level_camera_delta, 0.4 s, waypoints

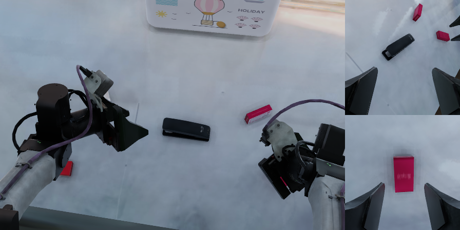R 261 976 294, -28 84 46, 77 -9 64, 63. L -89 887 385, 84 30 45, 54 -46 -71, 87. Camera 1033, 0 91 41, 100 0 0

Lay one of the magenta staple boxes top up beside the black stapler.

R498527505493499504499 L500500500500500500501
